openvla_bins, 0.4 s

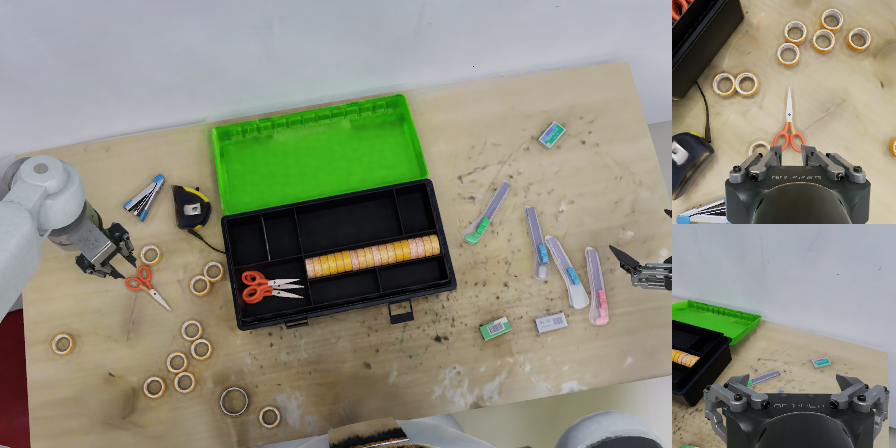R 447 5 1125, -45 -51 74, 85 -51 16, 102. L -357 80 1301, 15 40 90, -69 70 -20, 24. Camera 1340, 0 -27 -96

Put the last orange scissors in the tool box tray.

128 128 128 128 128 128 255 138 140 136 128 129 131 78
